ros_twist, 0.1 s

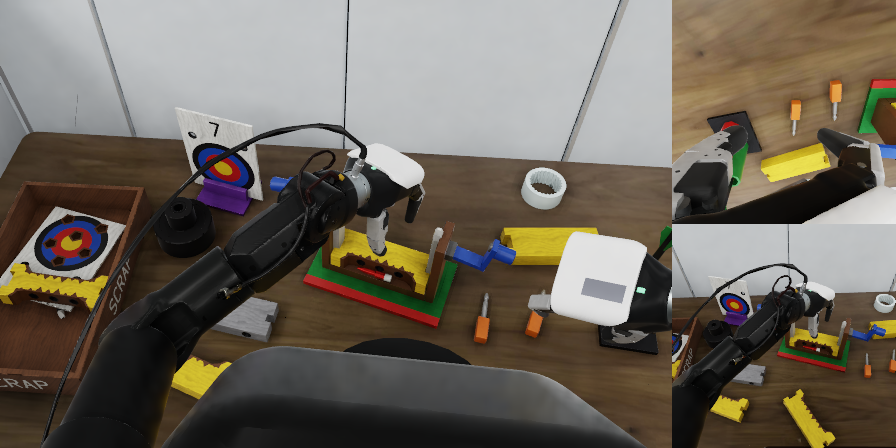R 357 -247 176, 22 -7 -97, 35 94 1, 61, tips -5 99 187, -5 179 181, -14 122 115, -33 124 111, -52 128 109. L 531 -46 111, -11 -18 -98, 80 -60 3, 57, tips 10 103 184, 8 178 179, 17 123 114, 36 124 110, 55 128 108. Camera -3 21 815, 61 2 -79, 4 -100 0

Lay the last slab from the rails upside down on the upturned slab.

right_twist: {linear: {x: 0.000, y: 0.000, z: 0.000}, angular: {x: 0.00, y: 0.00, z: 0.00}}
right_gripper: {position: 0.067}
right_thumb: {thumb_x: 0.000, thumb_y: 0.000, thumb_z: 0.000}
right_index: {index_x: 0.000, index_y: 0.000, index_z: 0.000}
right_middle: {middle_x: 0.000, middle_y: 0.000, middle_z: 0.000}
right_ring: {ring_x: 0.000, ring_y: 0.000, ring_z: 0.000}
right_little: {little_x: 0.000, little_y: 0.000, little_z: 0.000}
left_twist: {linear: {x: -0.003, y: -0.033, z: -0.023}, angular: {x: 0.01, y: 0.03, z: 0.01}}
left_gripper: {position: 0.064}
left_thumb: {thumb_x: 0.000, thumb_y: 0.000, thumb_z: 0.000}
left_index: {index_x: 0.000, index_y: 0.000, index_z: 0.000}
left_middle: {middle_x: 0.000, middle_y: 0.000, middle_z: 0.000}
left_ring: {ring_x: 0.000, ring_y: 0.000, ring_z: 0.000}
left_little: {little_x: 0.000, little_y: 0.000, little_z: 0.000}
